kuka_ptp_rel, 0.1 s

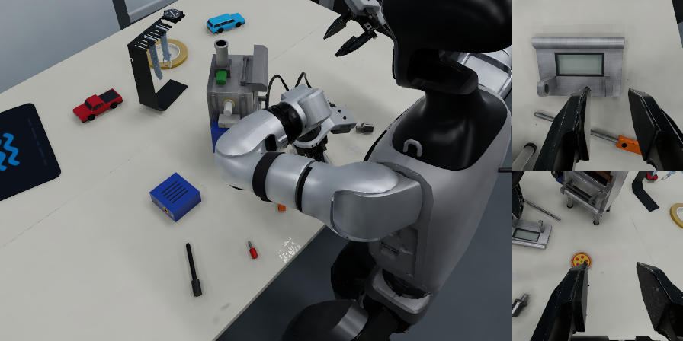R joints -20 -77 -2 10 36 5 73, 297 -237 167, 42 68 -60, 90 -36 24, 43. L joints -87 25 -78 -18 -29 69 -47, 192 -44 46, -11 -23 -97, -90 43 0, 32. Camera -78 437 711, 40 -46 -79, -75 -66 0

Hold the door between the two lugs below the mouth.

R: GRIP(43.7)
L: PTP_REL {A1 0.68, A2 -0.43, A3 -0.58, A4 0.64, A5 0.36, A6 -0.50, A7 0.59}
L: GRIP(31.7)
